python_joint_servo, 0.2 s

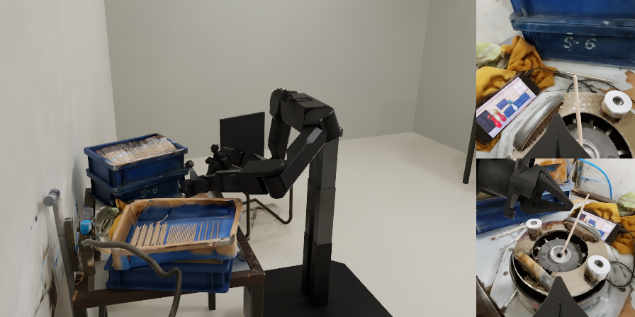R joints -7 6 14 -114 -20 20 50, 532 -30 164, 72 62 -32, 65 -76 1, 0. L joints 67 -38 -91 88 68 2 -10, 663 60 154, 58 -70 -42, -79 -61 -7, 0. Torso joints 60. Base. Camera 933 1835 942, -26 -90 -34, -96 28 0
right.servo_j([-0.121, 0.102, 0.251, -1.987, -0.344, 0.351, 0.866])
right.gripper.move(0.000)
left.servo_j([1.171, -0.655, -1.587, 1.529, 1.191, 0.028, -0.173])
left.gripper.move(0.000)
torso.move(0.060)
base.move(0.000, 0.000, 0.000)

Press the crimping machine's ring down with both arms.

right.servo_j([-0.149, 0.071, 0.286, -1.950, -0.312, 0.334, 0.917])
left.servo_j([1.241, -0.620, -1.624, 1.400, 1.223, -0.163, -0.259])
base.move(0.000, 0.000, 0.001)
